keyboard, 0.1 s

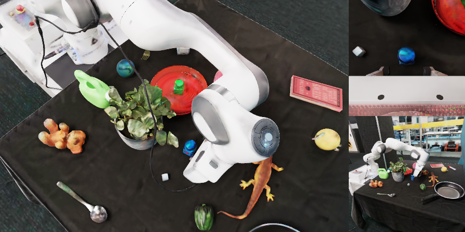R 73 689 242, -34 91 24, 56 -1 83, 57. Camera 758, 0 89 45, 100 0 0

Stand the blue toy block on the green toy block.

> a5 f8 w3
